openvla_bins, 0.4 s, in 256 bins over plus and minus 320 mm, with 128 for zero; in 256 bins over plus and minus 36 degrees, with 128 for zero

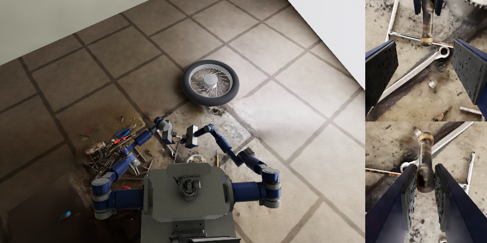R -5 158 1547, -55 36 75, 8 -87 48, 15. L -70 138 1523, 29 47 83, -3 88 -48, 52. Camera 1600, 0 -49 -87

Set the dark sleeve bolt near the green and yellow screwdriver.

128 128 128 128 128 128 0 110 142 152 124 89 67 153
